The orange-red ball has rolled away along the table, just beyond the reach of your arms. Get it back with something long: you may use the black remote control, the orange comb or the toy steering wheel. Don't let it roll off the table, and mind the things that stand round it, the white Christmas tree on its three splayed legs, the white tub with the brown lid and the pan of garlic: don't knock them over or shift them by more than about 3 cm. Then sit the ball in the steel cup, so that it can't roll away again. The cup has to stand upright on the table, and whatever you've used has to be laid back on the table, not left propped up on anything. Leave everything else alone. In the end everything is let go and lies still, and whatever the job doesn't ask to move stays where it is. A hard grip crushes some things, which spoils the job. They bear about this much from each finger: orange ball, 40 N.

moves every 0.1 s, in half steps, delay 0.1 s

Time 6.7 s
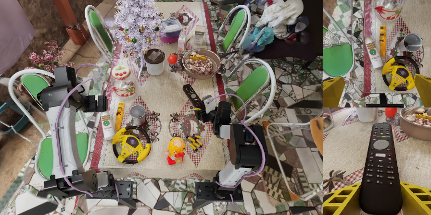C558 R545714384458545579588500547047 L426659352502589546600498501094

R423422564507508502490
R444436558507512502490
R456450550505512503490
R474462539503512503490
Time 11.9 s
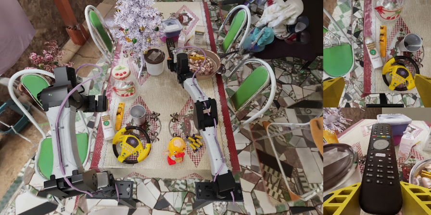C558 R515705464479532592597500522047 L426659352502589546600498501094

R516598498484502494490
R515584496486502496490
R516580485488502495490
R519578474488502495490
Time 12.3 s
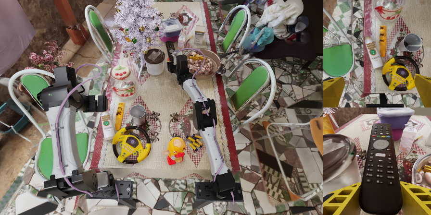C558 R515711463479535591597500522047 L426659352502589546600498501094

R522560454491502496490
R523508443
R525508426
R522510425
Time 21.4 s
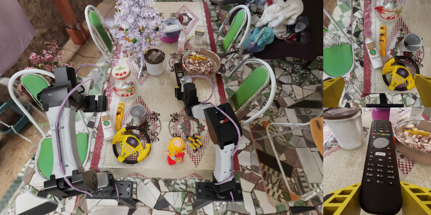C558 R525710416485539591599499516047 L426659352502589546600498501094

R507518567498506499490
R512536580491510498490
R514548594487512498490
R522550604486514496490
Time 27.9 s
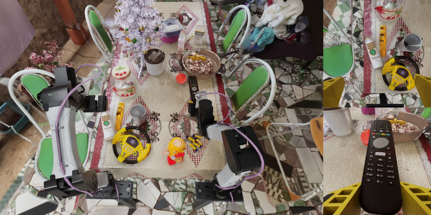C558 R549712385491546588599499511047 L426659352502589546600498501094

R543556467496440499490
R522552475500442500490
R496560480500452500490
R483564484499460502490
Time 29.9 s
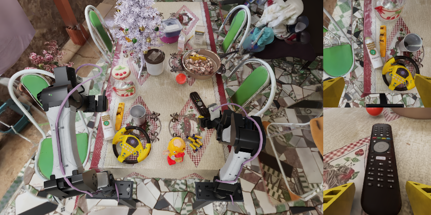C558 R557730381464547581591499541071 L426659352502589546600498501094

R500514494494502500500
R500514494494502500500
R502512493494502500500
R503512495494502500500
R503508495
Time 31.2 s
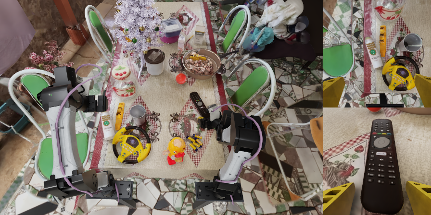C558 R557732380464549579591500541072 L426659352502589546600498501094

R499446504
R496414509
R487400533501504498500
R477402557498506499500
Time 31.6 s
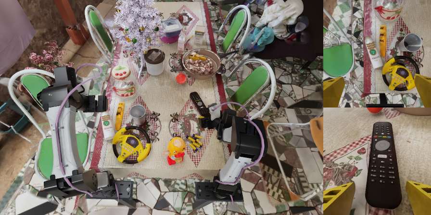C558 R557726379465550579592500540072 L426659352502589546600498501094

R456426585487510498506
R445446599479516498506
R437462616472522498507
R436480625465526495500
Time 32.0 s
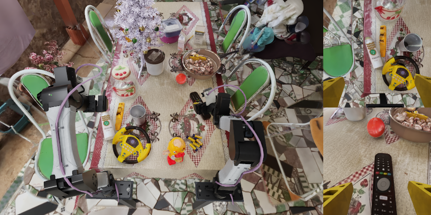C558 R549711394467551579592497540078 L426659352502589546600498501094

R440492623462528496506
R442492618461530495500
R450492602465528495505
R456492587467526495500
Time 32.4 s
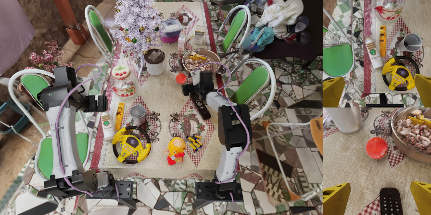C558 R535706421477563574595499531086 L426659352502589546600498501094

R466500562470522496500
R474504547472520496500
R484510525476516496500
R489510513480512497500
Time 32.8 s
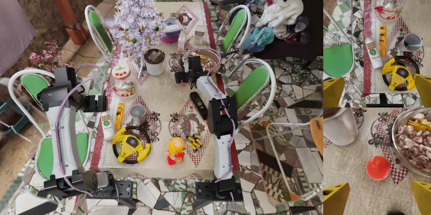C558 R530704432483570570597499525087 L426659352502589546600498501094

R496510499485508500500
R497506497490506501500
R495500497496506501500
R494494502
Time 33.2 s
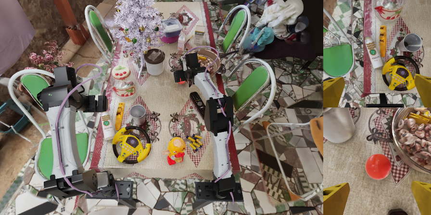C558 R529706432486575564598499522087 L426659352502589546600498501094

R493492506
R491492507
R491490507
R493492506
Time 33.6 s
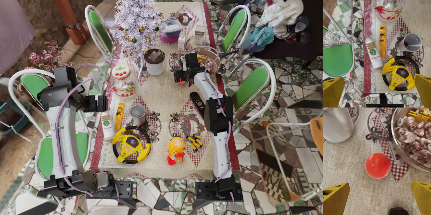C558 R529705432487575565598499520087 L426659352502589546600498501094

R499496502
hold
hold
hold
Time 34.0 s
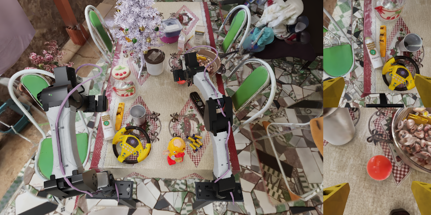C558 R528705433487575565598500520087 L426659352502589546600498501094

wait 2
R501510504
R500518506
R498536515
R496550522
R494556531
R492554536
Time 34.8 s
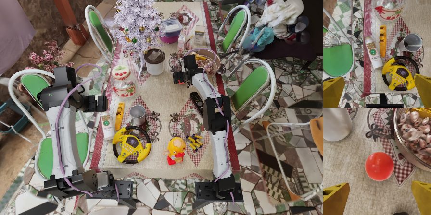C558 R528712434487576563598500520087 L426659352502589546600498501094

R491540540507498502500
R491526542509498502500
R493510540509498504500
R493504535509498502500
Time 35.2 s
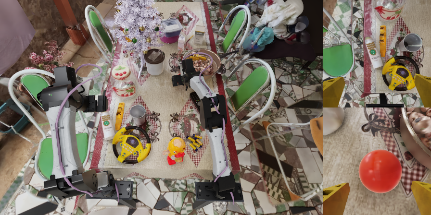C558 R527723438488577562598500520087 L426659352502589546600498501094

R495498526509498502500
R495496520507498502500
R497494511
R497492511
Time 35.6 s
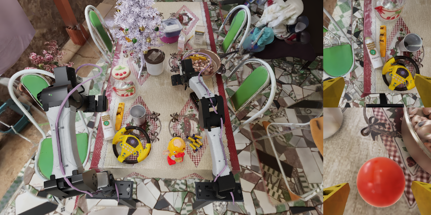C558 R527724441487576564598500520087 L426659352502589546600498501094

R498490509
R498490509
R498490509
R498490509
R498492509
R500494506
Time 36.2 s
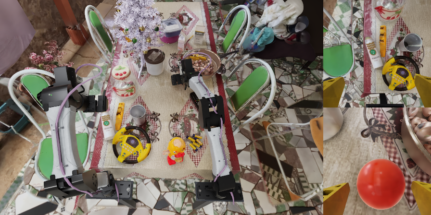C558 R527724442487575565598500520087 L426659352502589546600498501094

R499498502
R500500500
hold
hold
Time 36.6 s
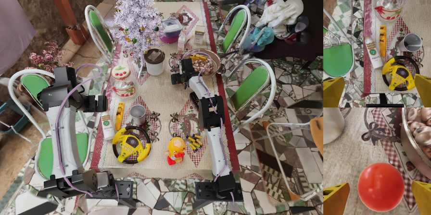C558 R526723442487574566598500520087 L426659352502589546600498501094

R499502498498500501495
R499502498498500499495
R499502498498500499494
R501502498498500499494
R503504495498500499494
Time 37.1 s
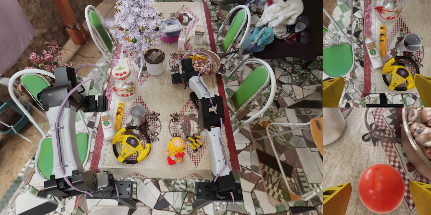C558 R526723443487574566598500520079 L426659352502589546600498501094

R501504496498500499494
R501502496498500499494
R501502498498500499494
R502500499500500500494
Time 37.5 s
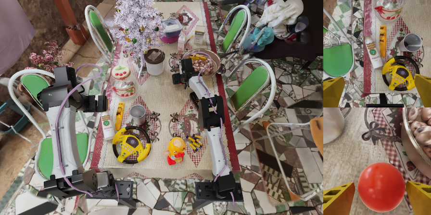C558 R526723442487575565598500520071 L426659352502589546600498501094

R501498502502500499494
R500500500502500499494
R500500500502500499494
R501500502502500499494
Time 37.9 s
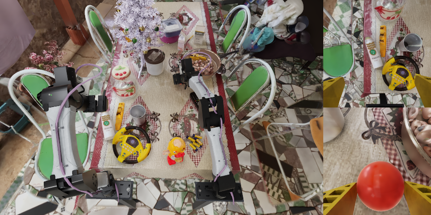C558 R526723442487575565598500520061 L426659352502589546600498501094

R501500502502500499494
R500500500500500500494
R500500500501500502495
R500500500500500500495
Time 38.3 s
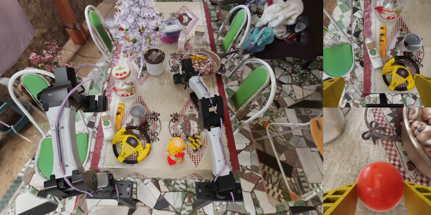C558 R526723442487575565598500520060 L426659352502589546600498501094

R500498500500500500507
hold
hold
hold
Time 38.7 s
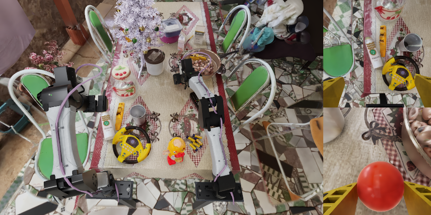C558 R526724442487575565598500520060 L426659352502589546600498501094

R500490494
R502482491
R504456478
R507432467
R504404447
R497376440502498501500
R479368427504492501500
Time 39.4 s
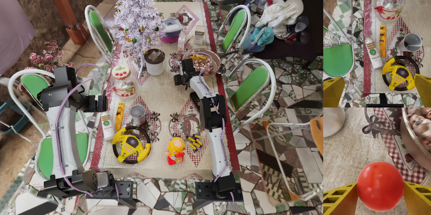C558 R527721437487577562598500520060 L426659352502589546600498501094

R460372418504486501500
R433400396502478499500
R416426383499474498500
R407444371498470499500
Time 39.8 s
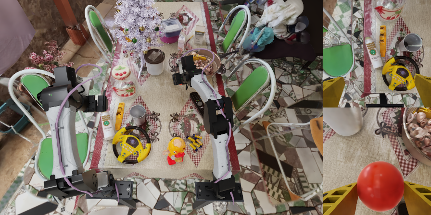C558 R522706424484577562596499526060 L426659352502589546600498501094

R405444371498468499500
R405440373500468500500
R407436373500468500500
R409440370498468501500
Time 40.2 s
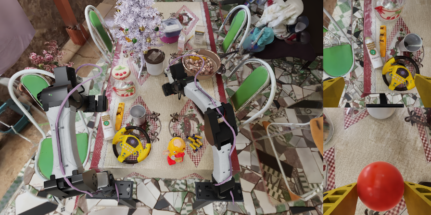C558 R505700401475580555590498544060 L426659352502589546600498501094

R410444368498468501500
R414450367496470499500
R418454367494470500500
R428456379496474499500
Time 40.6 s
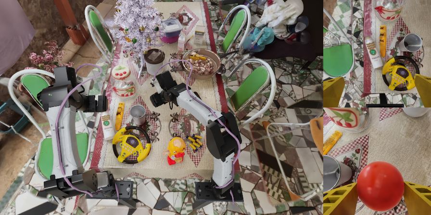C558 R489694381466581548580498560060 L426659352502589546600498501094

R439462390496478499500
R455466409496484499500
R466470424494488500500
R482474445496494499500
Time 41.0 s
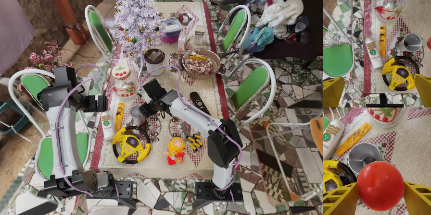C558 R479692368461582542572498569060 L426659352502589546600498501094

R491472461
R497466476
R501464487502502506500
R504462493504504505500
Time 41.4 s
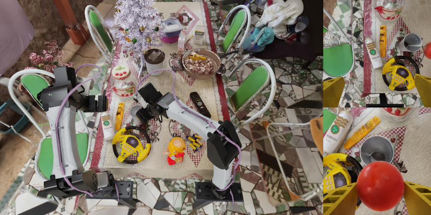C558 R476693362462584538569499572059 L426659352502589546600498501094

R503462495504504505500
R503462495504504505500
R503460495504504507500
R501462498504502507500
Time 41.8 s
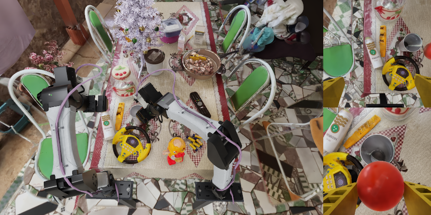C558 R477692362462585538570500572059 L426659352502589546600498501094

R499470498504502505500
R498486501
hold
R499512498
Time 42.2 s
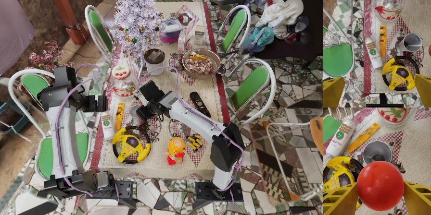C558 R477687362460582540571500571059 L426659352502589546600498501094

R500510500
R498510501
R500510500
R498510501
R500510500
R500508500
R500508500
R500508500
R495512504
R491514507
R480520518
R468520528
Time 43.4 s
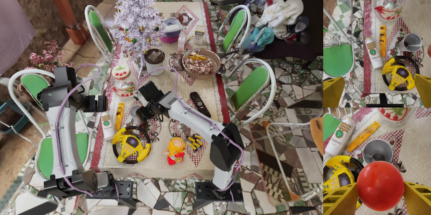C558 R477689362461583539571500571059 L426659352502589546600498501094

R455518540
R446516545505500505500
R446516545505500505500
R450518543505500505500
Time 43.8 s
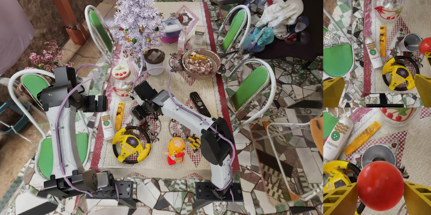C558 R471694366462584538570500571059 L426659352502589546600498501094

R460518536505500505500
R469520530504502505500
R478522519504500505500
R484524515504500505500
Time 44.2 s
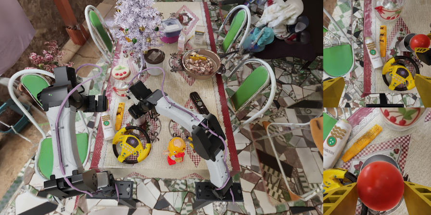C558 R466699371462584538570500571059 L426659352502589546600498501094

R487524512504500505500
R492534509
R495538504
R495536504
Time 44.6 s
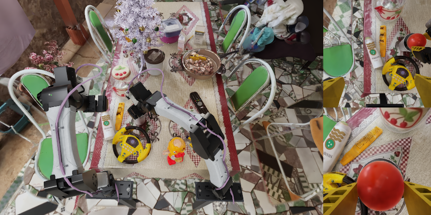C558 R465702372460583540570500571059 L426659352502589546600498501094

R495528504
R495522504
R497518503
R497516503
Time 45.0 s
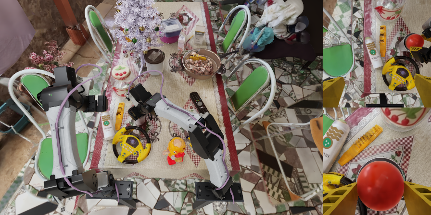C558 R465703372460582540570500571059 L426659352502589546600498501094

R498516501
R498516501
R498516501
R498514501
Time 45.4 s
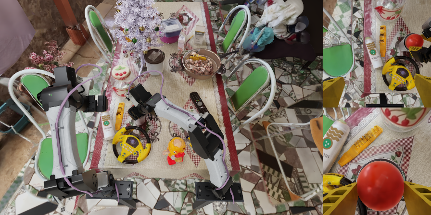C558 R464704372460582540570500571059 L426659352502589546600498501094

R500510500
hold
hold
hold
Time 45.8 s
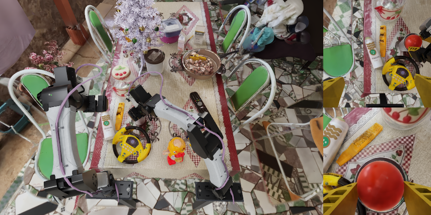C558 R464706372460583540570500571059 L426659352502589546600498501094

hold
R500498500500500500521
R500498500500500500521
R500498500502500499512
